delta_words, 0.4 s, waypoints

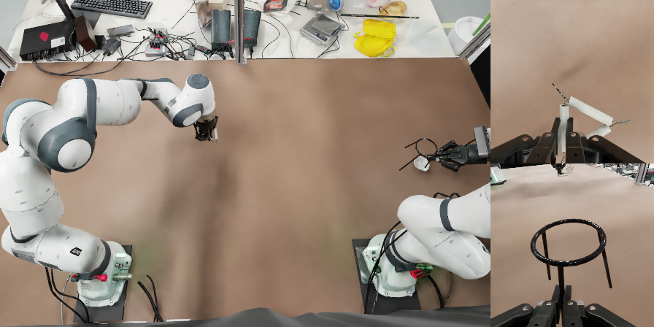R 737 1009 502, -82 54 16, 22 5 97, 6. L -142 1059 620, -1 100 1, 50 -1 86, 10. Camera 1152, 1 91 42, 100 -1 0

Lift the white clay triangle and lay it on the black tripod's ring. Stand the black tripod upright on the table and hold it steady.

R left 1 up 3 near 4 tipnear 1 close 6 L left 4 up 5 near 7 tipnear 1 close 10
